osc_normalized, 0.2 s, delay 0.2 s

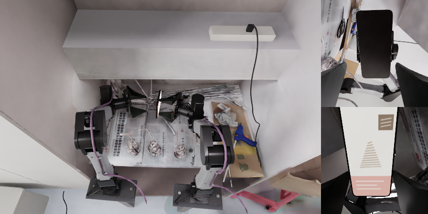R 365 4 179, 39 90 -17, -40 1 -91, 76. L 385 92 164, 39 -90 -17, 37 -1 93, 86. Camera -129 -23 977, 52 3 -85, 7 -100 1

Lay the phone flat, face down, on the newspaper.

[0.000, 0.000, 0.000, 0.000, 0.000, 0.000, 0.20, 0.002, 0.000, 0.003, 0.000, 0.000, 0.000, -0.98]
